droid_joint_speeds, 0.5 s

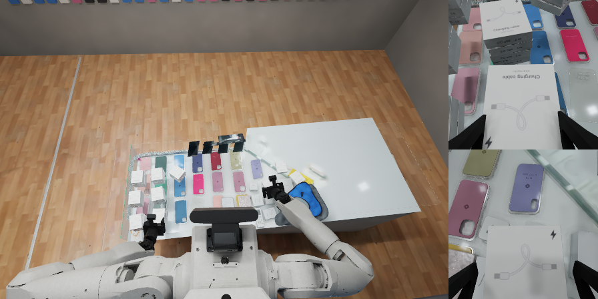R joints 4 -55 33 103 -58 -25 -19, 491 -303 20, 64 15 -75, 24 -97 0, 89. L joints -42 84 -26 -127 66 -20 -42, 295 363 93, 78 -1 -62, -2 -100 -1, 62. Camera 8 3 1411, 48 -2 -88, -3 -100 0

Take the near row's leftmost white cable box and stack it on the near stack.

[0.00, 0.00, 0.01, -0.01, 0.00, 0.00, 0.00, 0.00, 0.14, 0.00, -0.14, 0.03, 0.01, -0.01, 0.02, 0.36]
